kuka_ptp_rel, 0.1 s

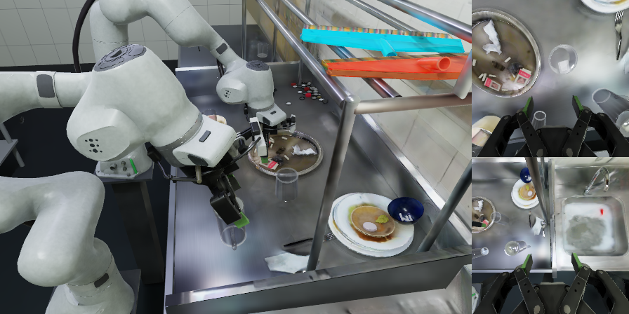R joints -3 -63 -7 -159 -3 125 -7, 351 -356 407, 49 1 -87, 2 -100 0, 88. L joints -5 6 -15 -134 7 147 -12, 517 120 159, 15 -1 -99, -22 -97 -3, 88. Camera 284 -774 850, 11 79 -61, 99 -13 1

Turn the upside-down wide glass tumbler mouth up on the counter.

L: PTP_REL {A1 -0.38, A2 1.23, A3 0.10, A4 1.18, A5 0.20, A6 -0.40, A7 -0.08}
